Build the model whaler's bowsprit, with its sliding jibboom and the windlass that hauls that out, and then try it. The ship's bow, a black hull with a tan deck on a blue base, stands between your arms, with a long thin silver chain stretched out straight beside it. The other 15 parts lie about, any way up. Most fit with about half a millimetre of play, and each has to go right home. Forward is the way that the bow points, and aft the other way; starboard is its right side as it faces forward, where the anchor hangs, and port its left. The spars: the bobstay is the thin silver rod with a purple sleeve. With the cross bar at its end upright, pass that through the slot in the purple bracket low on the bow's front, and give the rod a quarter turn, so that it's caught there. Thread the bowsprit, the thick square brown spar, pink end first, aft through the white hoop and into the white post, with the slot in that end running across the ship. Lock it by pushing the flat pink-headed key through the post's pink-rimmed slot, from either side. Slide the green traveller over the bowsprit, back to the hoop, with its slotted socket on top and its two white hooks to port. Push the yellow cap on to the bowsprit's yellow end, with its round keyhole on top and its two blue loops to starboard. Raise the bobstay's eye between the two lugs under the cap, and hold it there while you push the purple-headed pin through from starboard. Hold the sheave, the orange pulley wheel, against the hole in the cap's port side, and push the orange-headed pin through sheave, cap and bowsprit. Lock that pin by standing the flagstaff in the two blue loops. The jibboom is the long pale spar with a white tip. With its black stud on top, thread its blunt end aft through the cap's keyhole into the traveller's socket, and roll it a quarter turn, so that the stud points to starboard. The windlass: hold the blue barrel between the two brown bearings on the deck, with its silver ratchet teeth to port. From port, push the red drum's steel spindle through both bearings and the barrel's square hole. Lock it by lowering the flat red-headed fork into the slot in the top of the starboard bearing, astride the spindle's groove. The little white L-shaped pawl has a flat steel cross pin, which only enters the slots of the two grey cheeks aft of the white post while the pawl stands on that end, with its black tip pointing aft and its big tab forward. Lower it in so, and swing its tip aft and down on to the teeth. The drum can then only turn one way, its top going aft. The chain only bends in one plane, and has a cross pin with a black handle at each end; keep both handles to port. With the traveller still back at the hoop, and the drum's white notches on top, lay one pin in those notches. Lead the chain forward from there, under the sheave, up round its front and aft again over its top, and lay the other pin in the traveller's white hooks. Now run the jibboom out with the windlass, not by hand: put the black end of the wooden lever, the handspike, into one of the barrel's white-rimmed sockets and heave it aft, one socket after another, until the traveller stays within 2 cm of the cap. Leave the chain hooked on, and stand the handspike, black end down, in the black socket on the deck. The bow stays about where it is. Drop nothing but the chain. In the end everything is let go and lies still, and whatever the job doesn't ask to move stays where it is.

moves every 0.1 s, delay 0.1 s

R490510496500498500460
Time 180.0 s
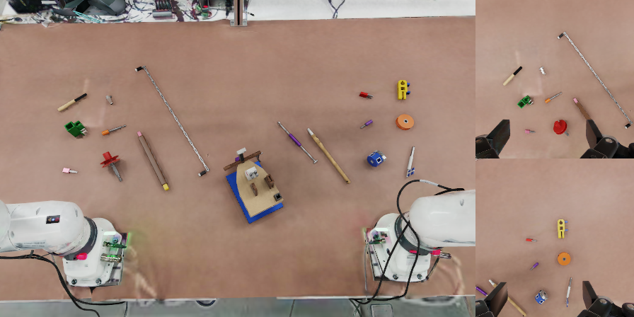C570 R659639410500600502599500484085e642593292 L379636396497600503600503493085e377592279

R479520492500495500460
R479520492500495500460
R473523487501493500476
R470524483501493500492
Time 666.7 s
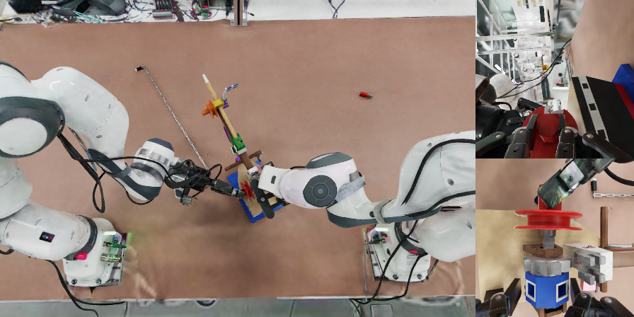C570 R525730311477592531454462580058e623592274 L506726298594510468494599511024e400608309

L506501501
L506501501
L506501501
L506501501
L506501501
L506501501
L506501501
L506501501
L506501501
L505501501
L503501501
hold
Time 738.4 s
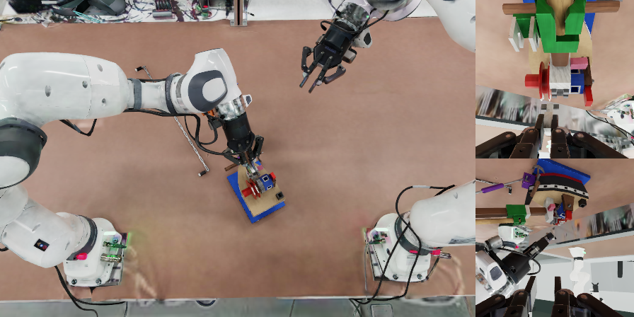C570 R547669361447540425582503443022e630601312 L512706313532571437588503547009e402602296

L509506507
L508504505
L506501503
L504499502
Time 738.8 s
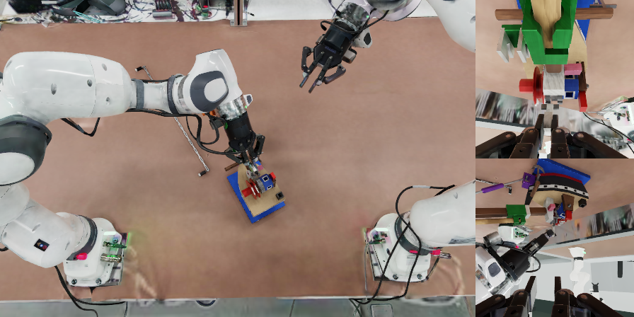C570 R547669361447540425582503443022e630601312 L514708315533570437587502548009e403603298

L502498500
L499498499
L498498499
L497499500
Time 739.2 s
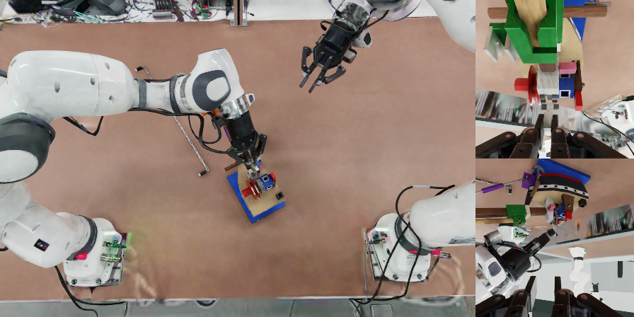C570 R547669361447540425582503443022e630601312 L515707315534570437588501548009e404604299

L497499500
L497499501
L497499500
L497500500
L497499499
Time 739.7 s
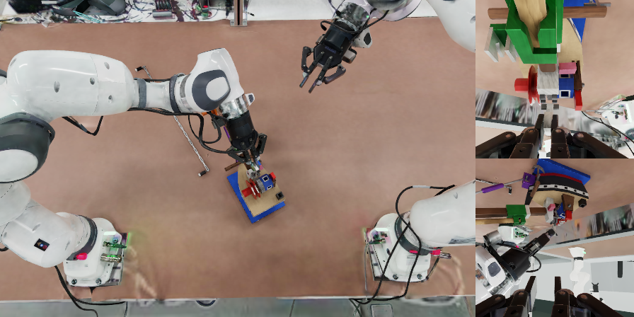C570 R547669361447540425582503443022e630601312 L515707315534570437588501548009e404603299

L497499499
L498499498
L498501498499500501492
L498502497
L497502497
L498502498
L498502498
L498502498
L498502498
L498501498
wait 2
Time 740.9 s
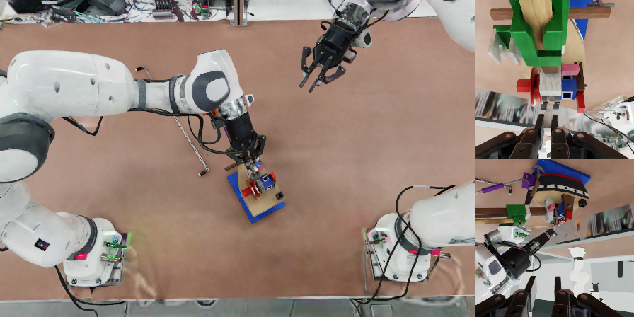C570 R547669361447540425582503443022e630601312 L514708314533570437588502548009e404603299

hold
hold
L500499501
L501500501
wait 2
L501501501
L501502501
L501504501
L501505501
L501506501
L501507501
L502508501
L502509502
L502508502
L503508502
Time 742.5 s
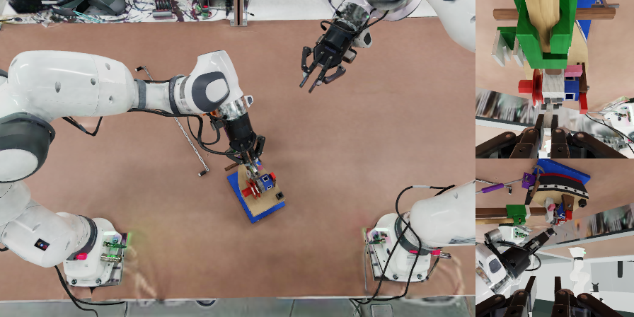C570 R547669361447540425582503443022e630601312 L514709314533570436588503548009e404604299

L503507502
L503507502
L503507502
L503507502
L503507502
L503507502
L503507502
L503507502
L503507502
L503507502
L503507502
L503503502
L503500502
L504497502500500499492
L504493502
L504493502
L504493502
L504493502
L504493502
L503494501
L502495500
L500499499
L500503498
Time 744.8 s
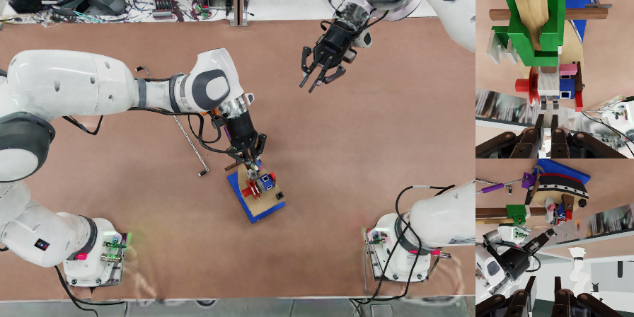C570 R547669361447540425582503443022e630601312 L515708315534570437587502549009e404604299

L499505498
L499507498
L499508498
L500509498
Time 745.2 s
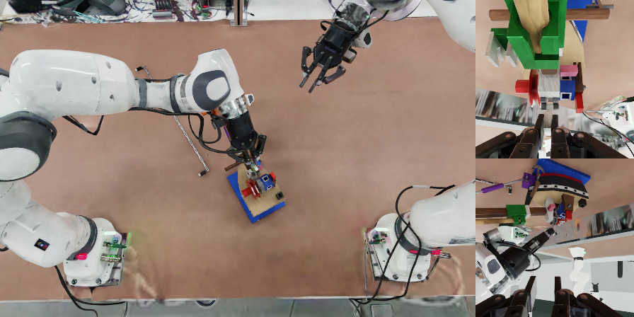C570 R547669361447540425582503443022e630601312 L514709315533569436587502549009e404604299

L500507499
L500505500
L500504500
L500503500
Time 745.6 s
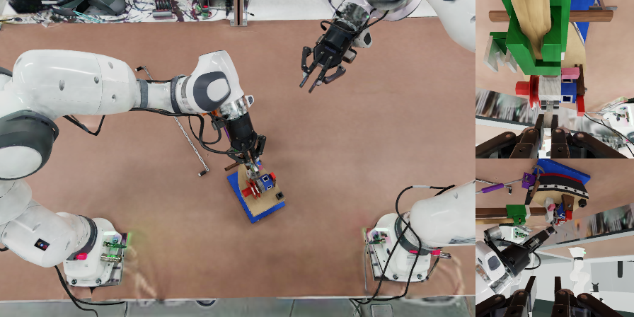C570 R547669361447540425582503443022e630601312 L514710315533569436587503549009e404605300

L500503500
L500503500
L500502499
hold
hold
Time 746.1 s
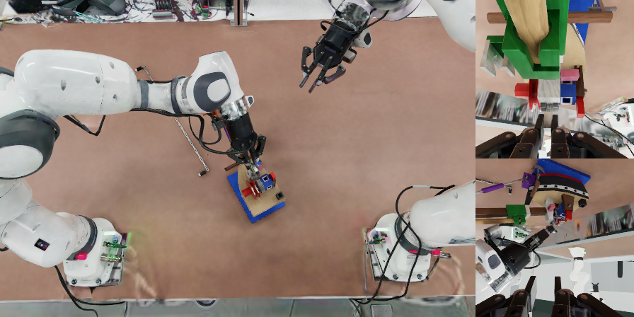C570 R547669361447540425582503443022e630601312 L514710315533569436588503548009e405605300

hold
L500503499
L500505499
L500507499
L500508499
L500506499
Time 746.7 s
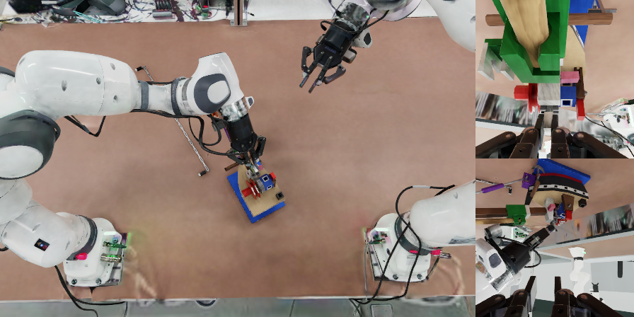C570 R547669361447540425582503443022e630601312 L514712315533570436588502548009e405605300

L500504499
L500502500
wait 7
L500501498503500502492
L501501497508500505492
L501501496513500507492
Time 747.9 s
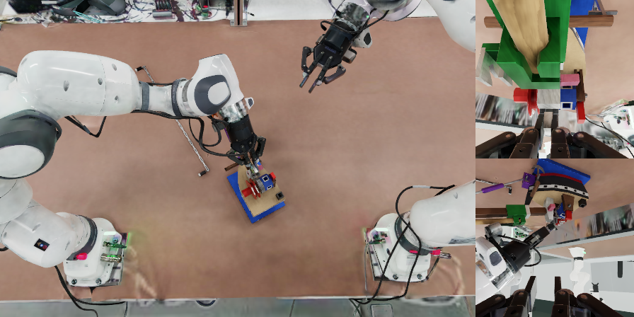C570 R547669361447540425582503443022e630601312 L514713315533570437588502548009e405605300

L502501496517500510492
L502501495519499511492
L502501495520498510492
L502502495519498509492
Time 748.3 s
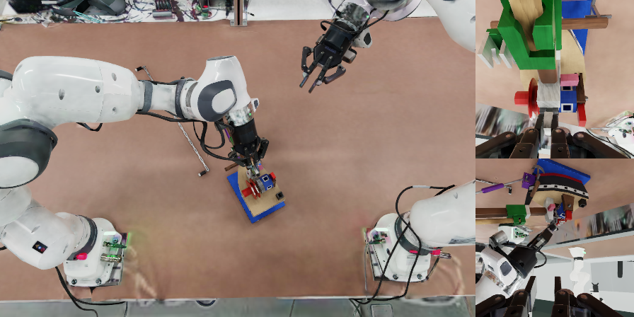C570 R547669361447540425582503443022e630601312 L515712314525580446589503546009e406603296

L501502495519497509492
L501502495519497509492
L501503495519497508492
L501503495519498508492
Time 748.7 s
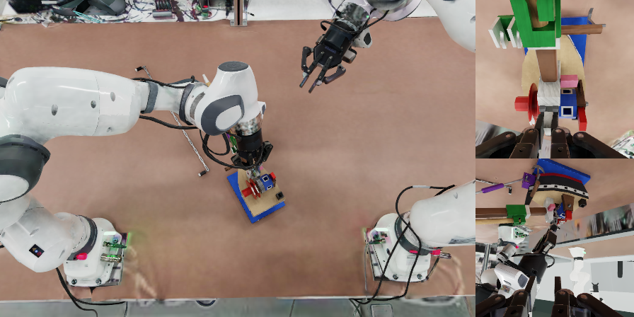C570 R547669361447540425582503443022e630601312 L516712313517590460588504547009e406601291

L501503496519498508492
L501503496518497508492
L501503496518497508492
L501503496517497508492
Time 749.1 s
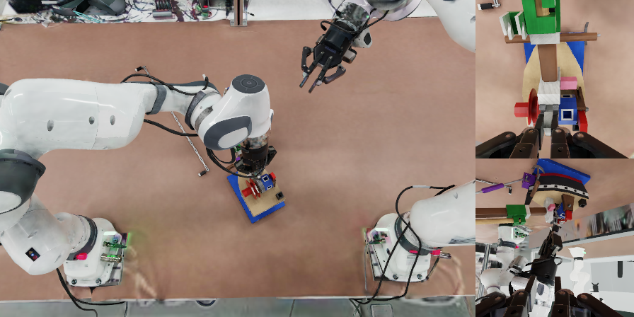C570 R547669361447540425582503443022e630601312 L516713312507598479588504547009e408600287

L501503496517498508492
L501503496517498508492
L501503497517498508492
L501503497516498509492
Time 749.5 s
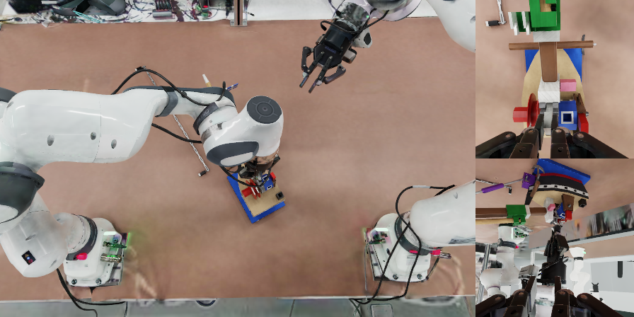C570 R547669361447540425582503443022e630601312 L517713311500600494588502548009e409600284

L501503497516498509492
L501503498516498510492
L501503498516498510492
L501502498516497510492
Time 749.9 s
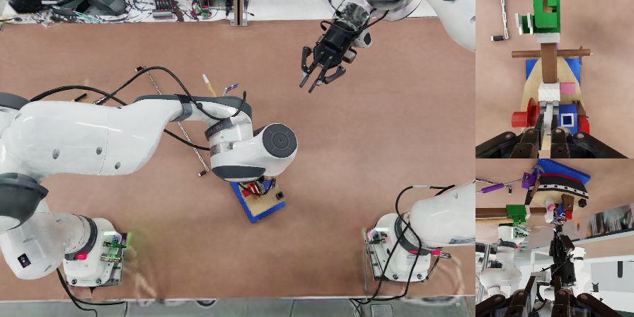C570 R547669361447540425582503443022e630601312 L517714310492599511588502548009e412601282

L501502498516497510492
L500501499512497507492
L500500500507497505492
L499499501503497502492
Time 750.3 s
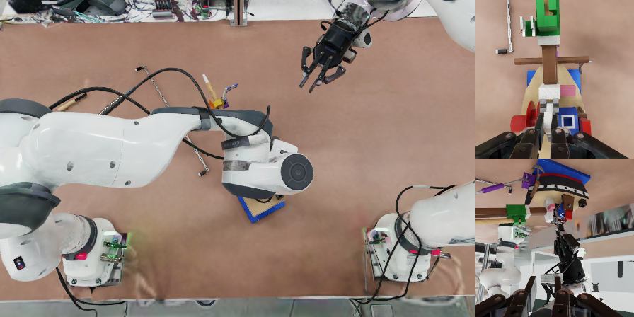C570 R547669361447540425582503443022e630601312 L518715309484595525588503548009e417604280

L499498502502497501492
L499497503502497501492
L499497503502497501492
L499497503502497501492
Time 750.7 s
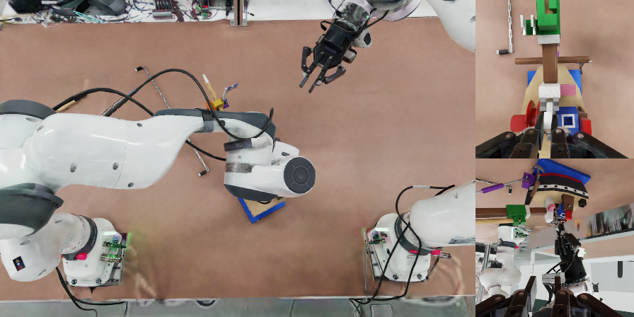C570 R547669361447540425582503443022e630601312 L518715309483595525587503548009e418604280

L499497503
L498497503
L498497503
L498497503
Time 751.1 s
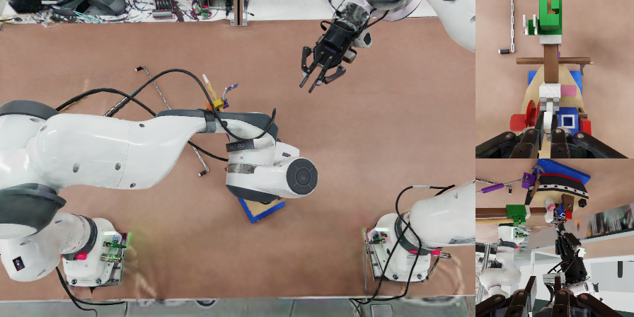C570 R547669361447540425582503443022e630601312 L518715309482595525586503550009e419605280

L498497503
L498497503
L499498501
L499499500
L499499500501500500514
L499499500501500500510
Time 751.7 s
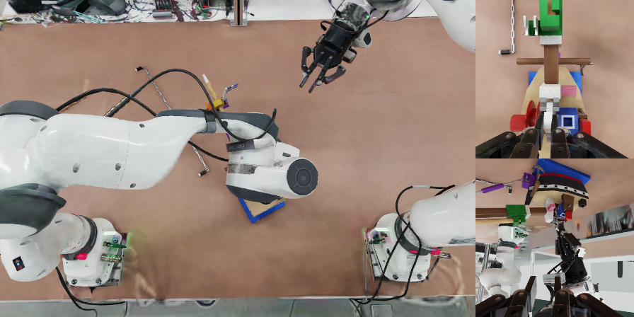C570 R547669361447540425582503443022e630601312 L518715309482595526586503550009e419605280

L499499500500500500510
L501499498
L503499497
L503499497
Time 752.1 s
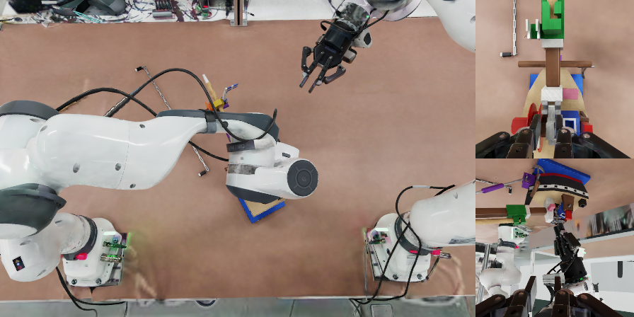C570 R547669361447540425582503443022e630601312 L517715309481594527586503551019e419605280

L503499497
L502500497
L502500497
L501500497
L501500498
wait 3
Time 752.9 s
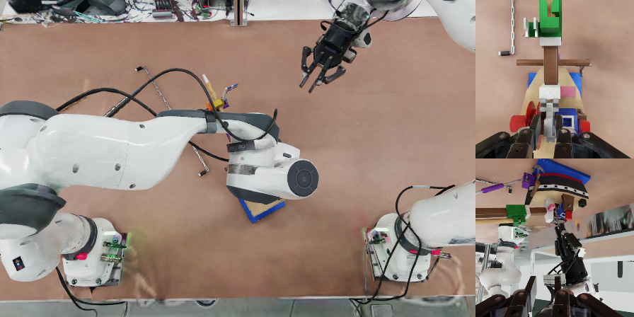C570 R547669361447540425582503443022e630601312 L518715309482595527586503550019e419605280

hold
hold
hold
hold
hold
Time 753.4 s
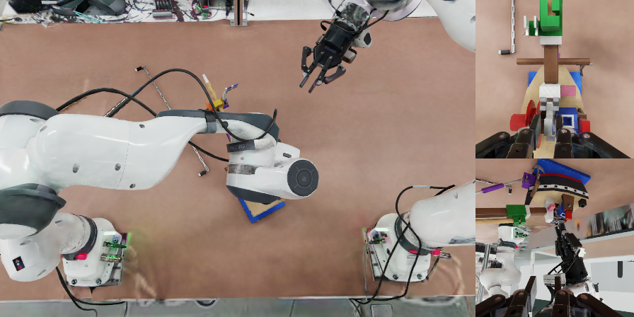C570 R547669361447540425582503443022e630601312 L518715309482595526586503551019e419605280

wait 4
L500495498
L501490497
L502485496
L502481496
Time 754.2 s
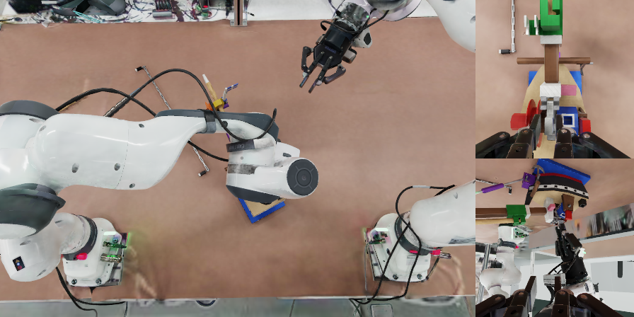C570 R547669361447540425582503443022e630601312 L518714308482595526586503550019e418604280

L502479496
L501478496
L501467495501505502500
L501456494500509502500
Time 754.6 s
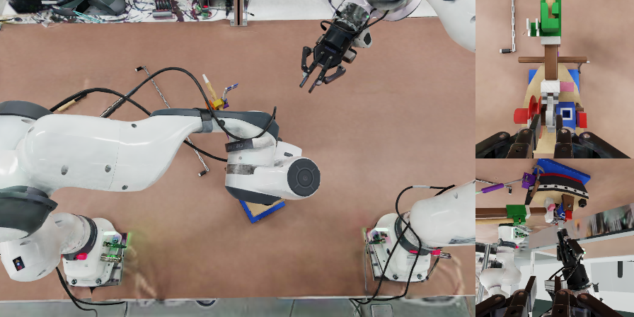C570 R547669361447540425582503443022e630601312 L519709307484595526587501550019e416603279

L491448498500515502500
L480444503500519501500
L466454511500520501514
L454466515500519501514
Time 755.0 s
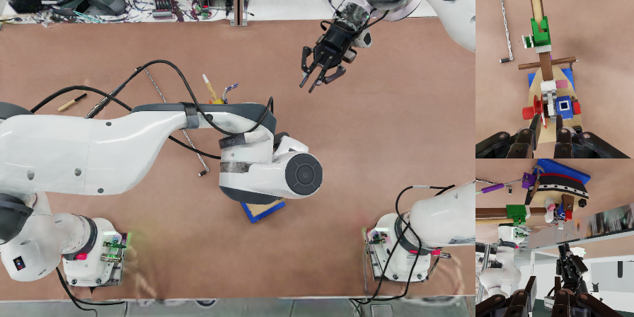C570 R547669361447540425582503443022e630601312 L519696306488596527594502534019e410599276

L453478515501516501513
L452488515501516500500
L452493515501516500500
L454496514500516499500
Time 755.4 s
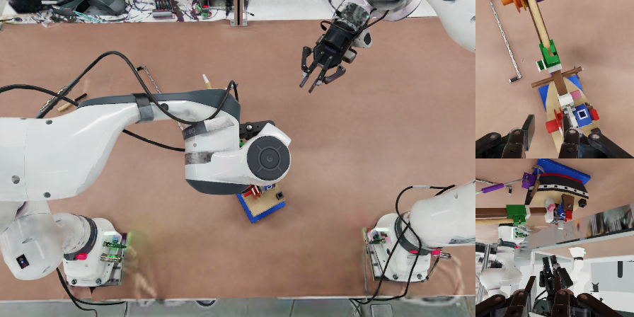C570 R547669361447540425582503443022e630601312 L505689310493596528599503514033e395593269

L453497516500516499500
L452497517500517499500
L454497516500516499500
L454500516500516498500
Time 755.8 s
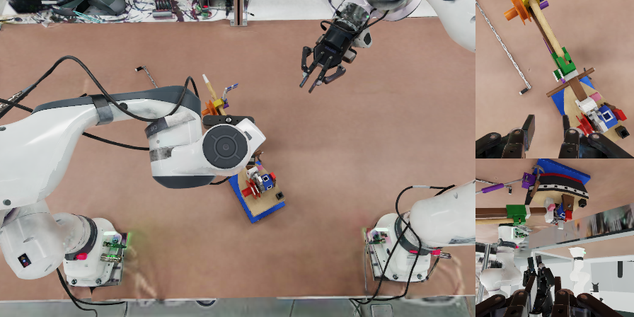C570 R547669361447540425582503443022e630601312 L493689314497596528600504499033e384591263

L454504515500517498500
L457506513500516498500
L459512512500516498500
L462517511500517498500
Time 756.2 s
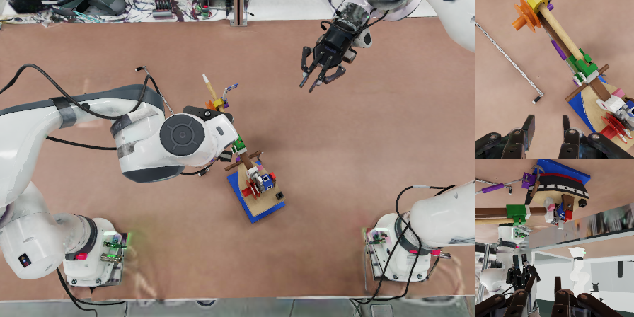C570 R547669361447540425582503443022e630601312 L480692319502596527598503481033e373591258

L467519509500517498500
L472525506499517498500
L477530504499517498500
L482531502499517498500
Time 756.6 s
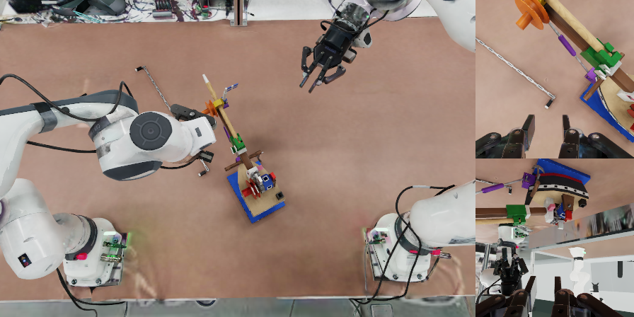C570 R547669361447540425582503443022e630601312 L469700323507596526594503465033e367592255

L487535500499517499500
L492537498499518499500
L496537498499517499500
L501542498499518499500
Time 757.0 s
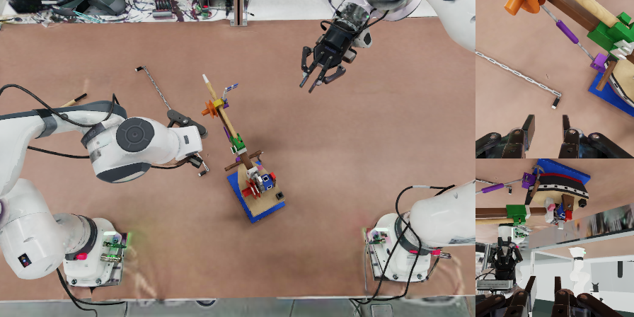C570 R547669361447540425582503443022e630601312 L463711324513596524586502449033e366592256

L504546499498518500500
L507547499498518501500
L508550499498518501500
L509548500498517501500
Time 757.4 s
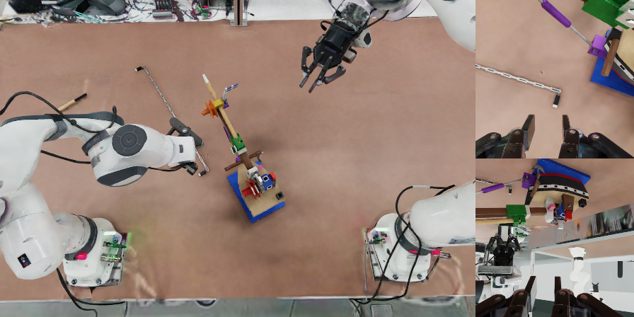C570 R547669361447540425582503443022e630601312 L461723324518596521576500435033e371591262

L509545500498516501500
L508536500498513501500
L508530500499511501500
L508525500499509501500
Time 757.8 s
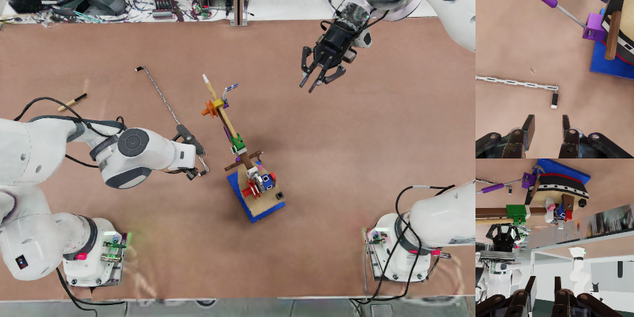C570 R547669361447540425582503443022e630601312 L460735324521596517566499425033e381591271

L509521500500508501500
L509519500500507501500
L509517500500506501500
L508516501500505501500
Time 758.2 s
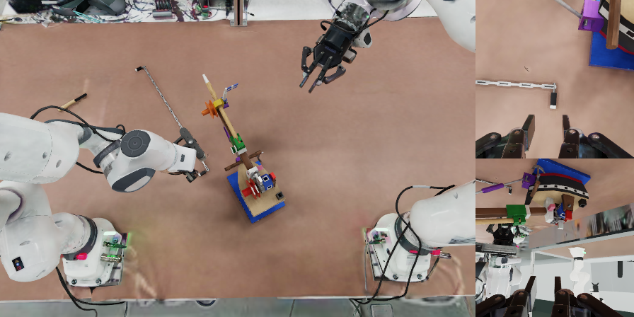C570 R547669361447540425582503443022e630601312 L460741323522596515560499420033e387592274

L509515501500505501500
L509515502500505501500
L511513501500505501500
L513511500500504501500
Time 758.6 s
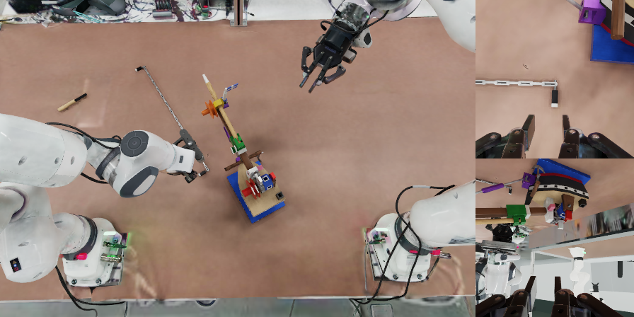C570 R547669361447540425582503443022e630601312 L459743324522596514558498418033e390593275

L513508500
L512506502
L511505503
L511504503
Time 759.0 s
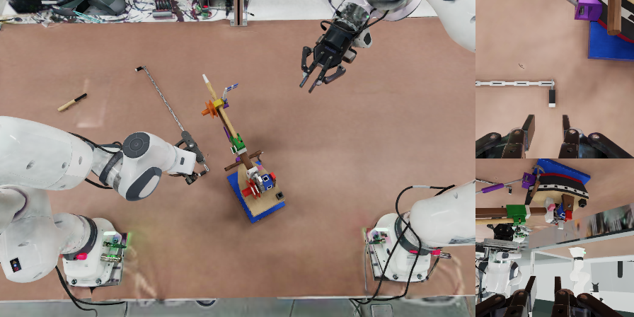C570 R547669361447540425582503443022e630601312 L460745323522597513556499417033e393593275

L510505502
L507504501
L503503500
hold
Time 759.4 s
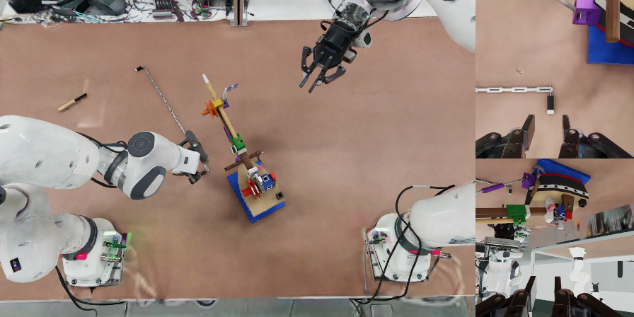C570 R547669361447540425582503443022e630601312 L462746324522597513555499417033e396594276

hold
L499498499
L499498499
L499498499
L499498499
L499498499
L499498499
L499498499
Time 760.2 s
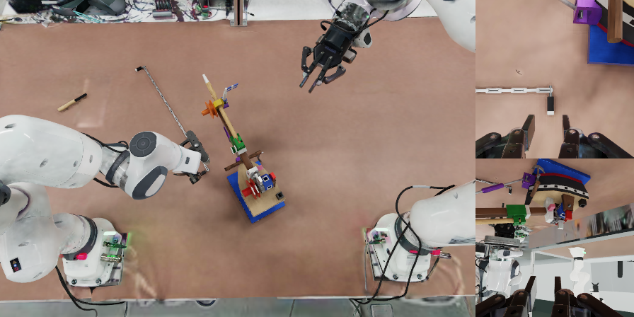C570 R547669361447540425582503443022e630601312 L462746324522597513555499417033e397594277

L499498499
L502509500
L504518502498500499500
L505523504
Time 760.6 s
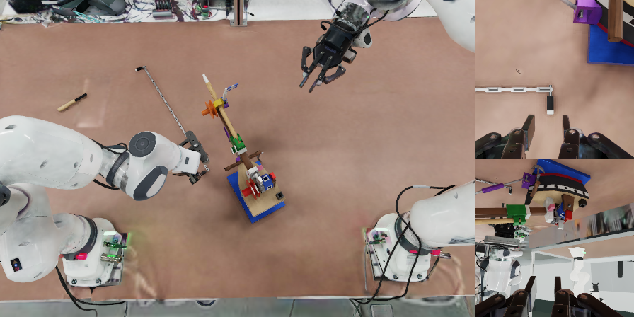C570 R547669361447540425582503443022e630601312 L462747323523596513555498417033e398595278

L507529507
L509530508498500500500
L510529507
L510526505
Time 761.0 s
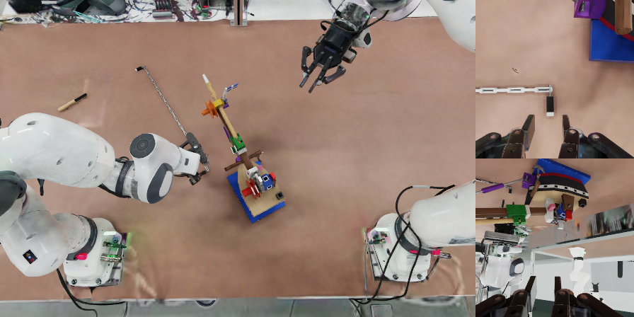C570 R547669361447540425582503443022e630601312 L462751324523596512554497416033e402597282

L509522504
L509519503
L508517502
L508516501
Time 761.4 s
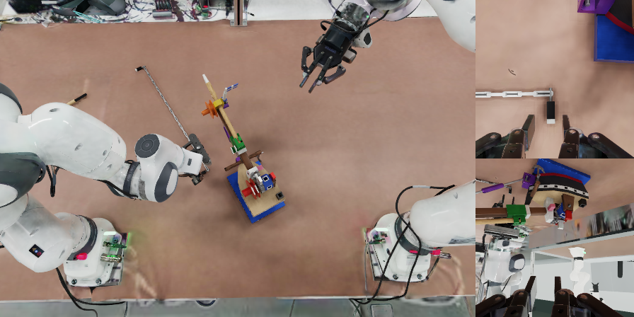C570 R547669361447540425582503443022e630601312 L464756325523597511554497416033e405600289

L507514501
L506513501
L506511502
L505510502
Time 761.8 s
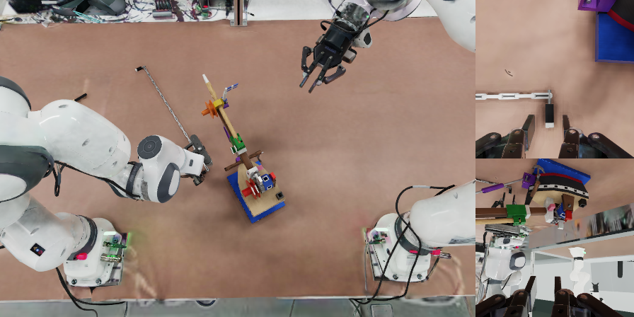C570 R547669361447540425582503443022e630601312 L464758325523597511554497416033e406602292

L505508501
L504508501
L504507501
L504507501
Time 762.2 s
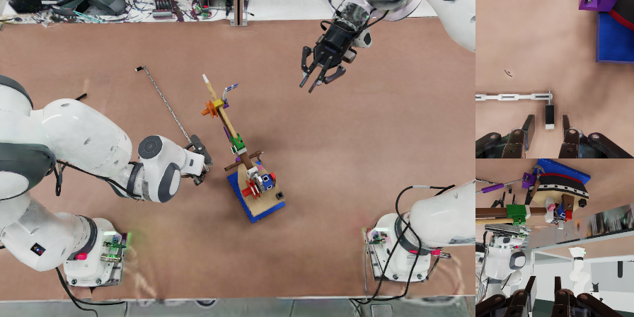C570 R547669361447540425582503443022e630601312 L464758325523597511555497416033e407602293

L504507501
L503506500
L502504500
hold
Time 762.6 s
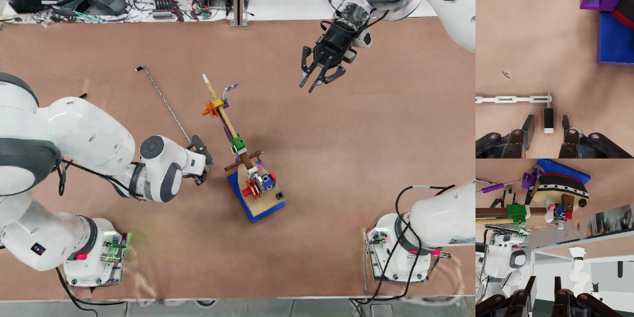C570 R547669361447540425582503443022e630601312 L465760326523597511555496417033e408603295

hold
L500498500
L500497500
L500497500
L499497500
L499497500
